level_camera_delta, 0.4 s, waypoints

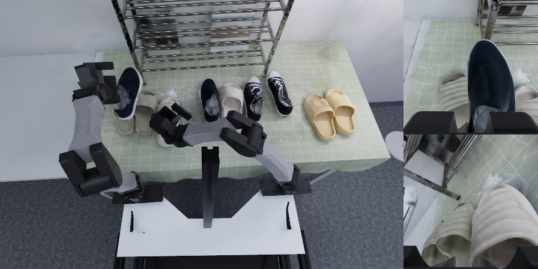R -213 824 504, -31 36 88, 63 77 -9, 42. L -350 700 524, -2 68 73, 100 -1 3, 7. Camera 879, -1 89 45, 100 1 0

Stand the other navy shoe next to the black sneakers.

R514472472499501496499 L500500500500500500493
